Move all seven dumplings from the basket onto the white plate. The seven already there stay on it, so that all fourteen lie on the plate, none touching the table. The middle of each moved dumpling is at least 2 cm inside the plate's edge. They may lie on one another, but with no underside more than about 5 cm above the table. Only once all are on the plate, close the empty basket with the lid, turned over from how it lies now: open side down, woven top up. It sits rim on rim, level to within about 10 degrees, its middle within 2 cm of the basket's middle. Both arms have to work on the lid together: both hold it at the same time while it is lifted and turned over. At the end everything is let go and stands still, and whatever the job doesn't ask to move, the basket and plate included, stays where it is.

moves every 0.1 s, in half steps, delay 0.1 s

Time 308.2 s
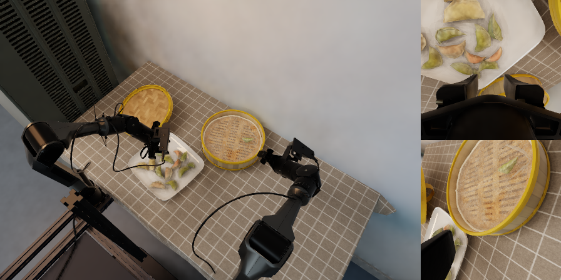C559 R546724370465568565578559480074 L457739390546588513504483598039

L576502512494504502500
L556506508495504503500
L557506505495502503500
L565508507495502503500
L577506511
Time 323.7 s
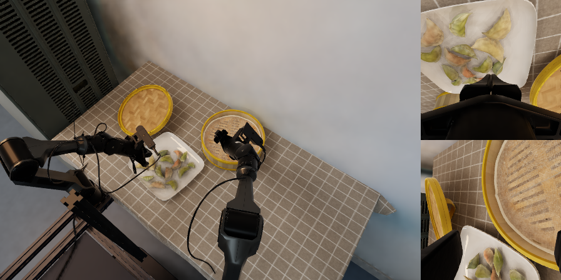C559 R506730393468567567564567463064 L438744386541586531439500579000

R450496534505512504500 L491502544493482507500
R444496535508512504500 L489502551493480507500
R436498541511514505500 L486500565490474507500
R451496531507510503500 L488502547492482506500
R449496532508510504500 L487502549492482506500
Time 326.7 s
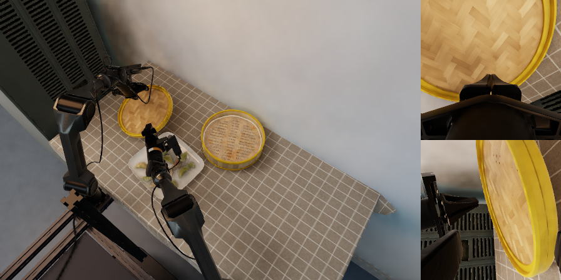C559 R436742413476529593522595476064 L414743458508595531401512490000

R503488505 L478506525496488501500
R504496502 L482506520496490501500
L483506518497492502500
L484506516497492502500
L484506516497492502500
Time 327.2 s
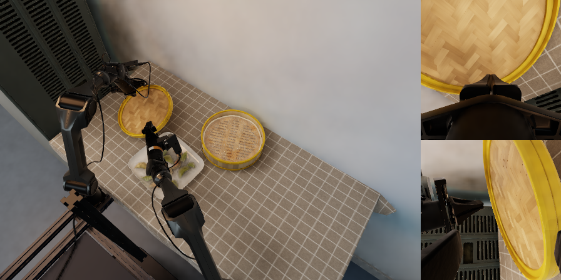C559 R437740414477528593522595477064 L411744463507595531402513482000

L484506516497492502500
L488506511497494502500
L491506504
L491506501
L494506502
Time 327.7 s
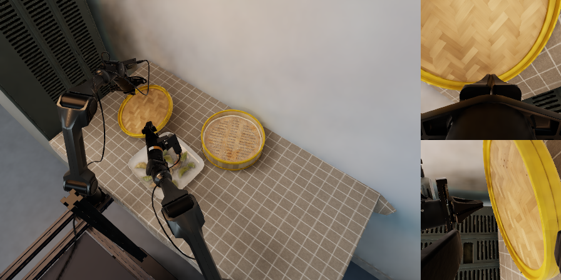C559 R437740414477528593522595477064 L410744465507595531403513479000

L493506500
L493506500
L494504502
L496502501
hold
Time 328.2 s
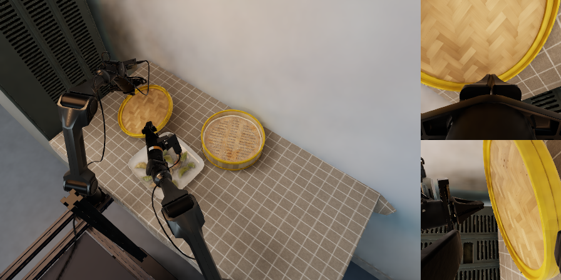C559 R437740414477528593522595477064 L409744465505595530403512479000

hold
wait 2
L501526504502498499500
L501548509
L501546509
L505546511
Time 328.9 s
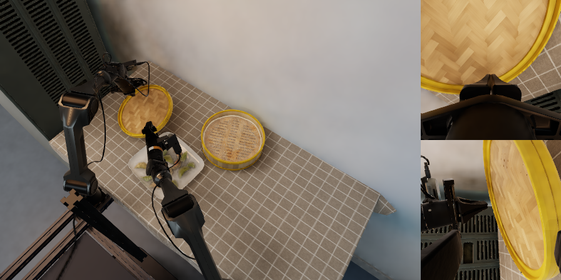C559 R437740414477528593522595477064 L409749465505595529403512478000

L509540513
L511536517
L511530517
L514522517
L513516515
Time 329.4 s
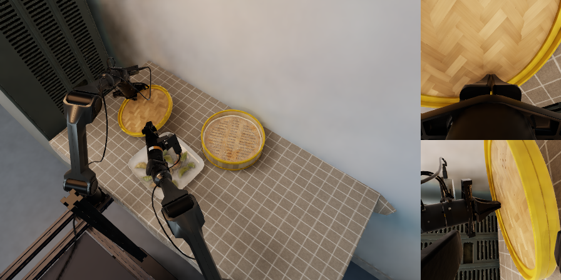C559 R437740414477528593522595477064 L409756467504596529403511477000

L513516513
L515516512502502499500
L515516512
L514516510
L513512505
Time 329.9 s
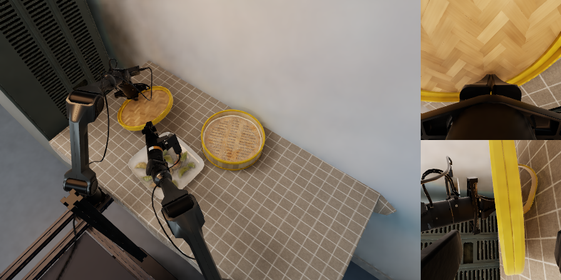C559 R437740414477528593522595477064 L409759469504596529403511477000

L512508504
L513508501
L513508501
L512508499
L512508499
L512508499
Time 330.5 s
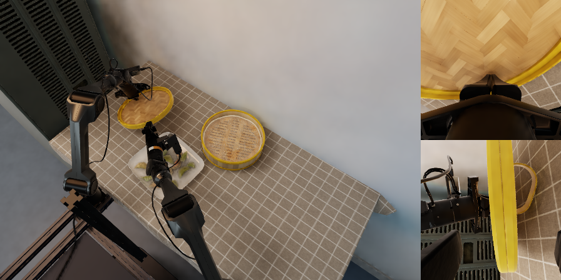C559 R437740414477528593522595477064 L410759470505595530403512477000

L508506497
L505506497
L502506496
L502506496
R497500507498500497500 L502504496
R496500512497502495500 L502504496
